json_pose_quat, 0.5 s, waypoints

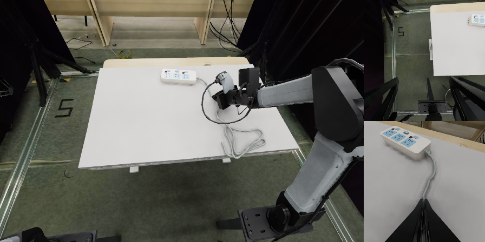R 479 -233 20, 65 36 -67, 50 -87 1, 6. L 282 353 303, 48 0 -88, -3 -100 -2, 98. Camera 19 10 551, 54 -12 -83, -12 -99 7
{"right": {"position": [0.479, -0.233, 0.020], "rotation": [0.101, -0.882, -0.237, -0.395], "gripper": 0.006}, "left": {"position": [0.282, 0.353, 0.303], "rotation": [0.005, -0.969, 0.016, -0.247], "gripper": 0.098}}

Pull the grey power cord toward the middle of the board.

{"right": {"position": [0.472, -0.231, 0.024], "rotation": [0.110, -0.878, -0.248, -0.394], "gripper": 0.000}}
